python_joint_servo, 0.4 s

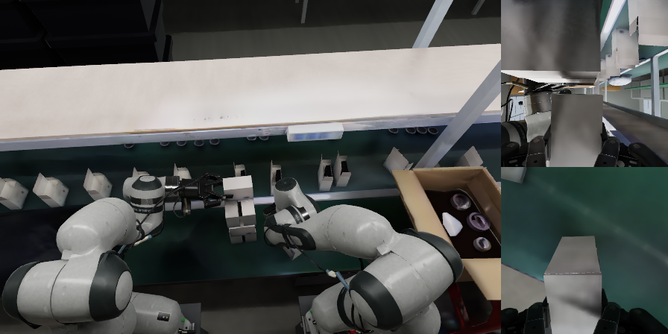R joints 20 -18 6 -164 0 132 -5, 257 -193 122, -21 -13 -97, 51 -86 1, 51. L joints -11 -15 7 -152 -85 105 -45, 393 38 333, 5 -97 -23, 100 5 0, 50. Camera -136 -19 1272, 55 -2 -83, -6 -100 -2
right.servo_j([0.350, -0.307, 0.102, -2.858, 0.000, 2.299, -0.092])
right.gripper.move(0.051)
left.servo_j([-0.191, -0.255, 0.120, -2.652, -1.480, 1.841, -0.784])
left.gripper.move(0.050)

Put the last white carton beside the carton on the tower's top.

right.servo_j([0.357, -0.336, 0.095, -2.846, 0.018, 2.243, -0.112])
right.gripper.move(0.050)
left.servo_j([-0.197, -0.264, 0.115, -2.655, -1.502, 1.850, -0.784])
